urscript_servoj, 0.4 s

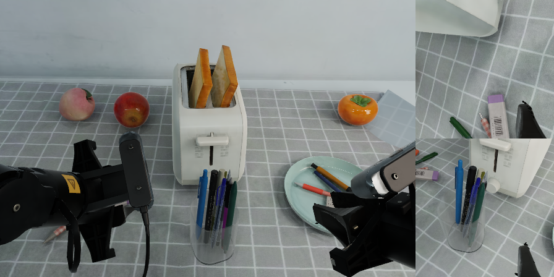R joints 35 57 -29 -17 8 16, 260 -130 195, 71 44 -55, 53 -84 2, 25. L joints -26 81 -42 -4 14 57, 322 133 131, 58 -29 -76, -81 -24 -53, 24. Camera 16 29 525, 74 -3 -67, -1 -100 3
servoj([0.6060, 1.0034, -0.5004, -0.2988, 0.1346, 0.2833]) # right
rq_move(190) # right
servoj([-0.4480, 1.4111, -0.7363, -0.0729, 0.2521, 0.9874]) # left
rq_move(194) # left

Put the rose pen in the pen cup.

rq_move(188) # right
servoj([-0.3365, 1.4997, -0.9120, 0.0089, 0.5864, 1.2603]) # left
rq_move(195) # left
